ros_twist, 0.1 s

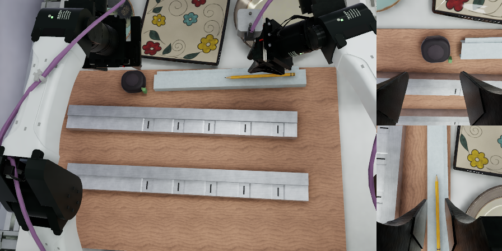R 499 -2 114, 1 84 -54, 100 3 5, 24. L 500 279 114, 34 2 -94, 0 -100 -3, 73. Camera 148 -3 841, 28 16 -95, 5 -99 -15

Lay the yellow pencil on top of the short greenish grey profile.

right_twist: {linear: {x: 0.000, y: 0.000, z: 0.000}, angular: {x: 0.00, y: 0.00, z: 0.00}}
right_gripper: {position: 0.024}
left_twist: {linear: {x: 0.000, y: 0.000, z: 0.000}, angular: {x: 0.00, y: 0.00, z: 0.00}}
left_gripper: {position: 0.074}
